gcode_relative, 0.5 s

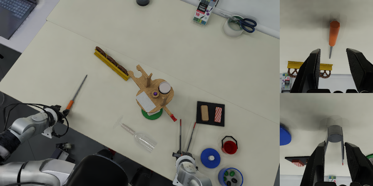R 238 -179 41, 46 11 -88, -21 98 2, 26. L 177 324 50, 57 5 -82, -8 100 0, 34. Camera 106 -58 940, 29 14 -95, 45 -89 0

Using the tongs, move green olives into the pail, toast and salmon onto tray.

T1 G91 G1 X-3.5 Y-0.4 Z-9.9 A0.0 B0.0 C0.0 S24.4
T2 G91 G1 X0.0 Y0.0 Z0.0 A0.0 B0.0 C0.0 S34.4
